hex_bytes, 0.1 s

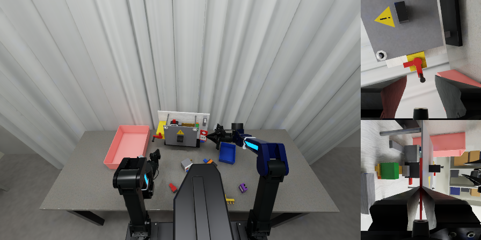R 160 748 579, -89 31 32, -34 1 -94, 4. L -149 785 484, 15 19 97, -23 96 -15, 47. Camera 996, -1 72 70, 100 1 0

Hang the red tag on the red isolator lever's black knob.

82E84C80F7EE8347EFFFF82B7F87DE7FB81284069F
